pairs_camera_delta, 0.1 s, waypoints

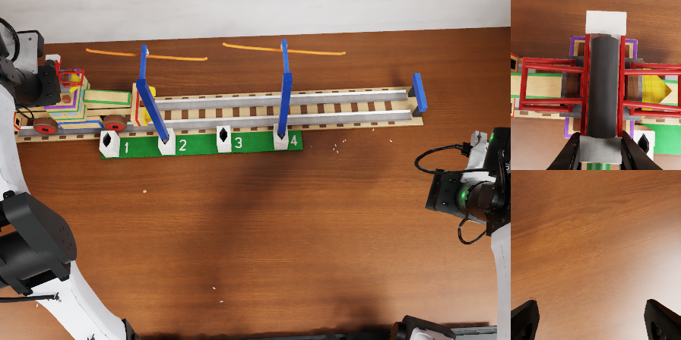R 348 46 744, 12 1 99, 96 27 -11, 68. L -404 -155 821, -6 -13 99, 99 -12 5, 24. Camera 899, 0 -37 -93

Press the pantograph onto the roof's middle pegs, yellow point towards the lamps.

R: position x=+0 y=-1 z=+1 rotation rx=+0.0 ry=-0.2 rz=+0.1 grip=+1 | L: position x=-1 y=+1 z=+8 rotation rx=-0.2 ry=-0.1 rz=+0.0 grip=-24
